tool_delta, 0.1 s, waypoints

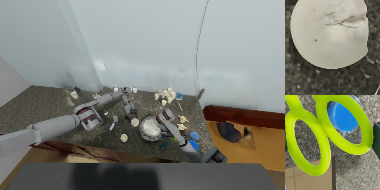R 254 690 259, 58 81 8, 81 -57 -14, 66. L -80 836 466, 29 89 -35, -68 -7 -73, 78. Base. Camera 889, 0 73 69, 100 0 0

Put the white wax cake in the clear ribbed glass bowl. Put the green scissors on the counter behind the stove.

R500500500500500500459 L497499516500500500501 B500500500
